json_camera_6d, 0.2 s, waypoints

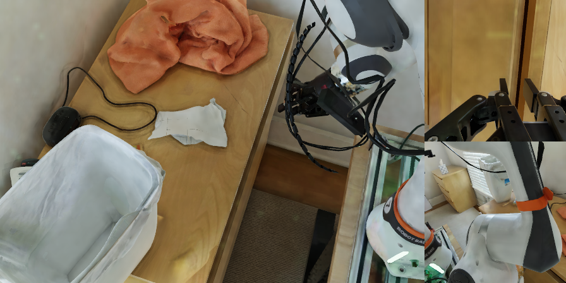R 185 -78 1188, -65 36 67, -75 -48 -46, 25. Camera 991, 0 -50 -87
{"arm": {"position": [0.185, -0.078, 1.188], "rotation": [-0.160, 0.799, -0.579, -0.746, -0.482, -0.459], "gripper": 0.025}}

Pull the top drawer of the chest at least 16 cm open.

{"arm": {"position": [0.185, -0.081, 1.208], "rotation": [-0.184, 0.799, -0.572, -0.719, -0.506, -0.476], "gripper": 0.024}}
